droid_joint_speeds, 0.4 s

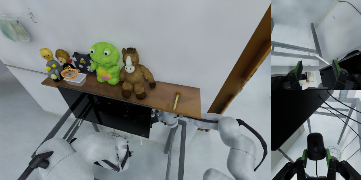R joints 140 -84 -117 -107 -1 155 -101, 574 -11 43, -7 91 -40, 100 7 -1, 50. L joints -77 9 33 -149 -137 164 -17, 354 94 73, 33 -47 -82, 92 34 18, 78. Camera -76 39 1141, 70 -2 -71, -6 -100 -3

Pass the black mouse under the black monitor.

[0.26, -0.05, -0.02, 0.30, 0.03, -0.19, -0.03, 0.88, 0.13, 0.12, 0.07, 0.02, -0.13, -0.15, -0.12, 0.11]
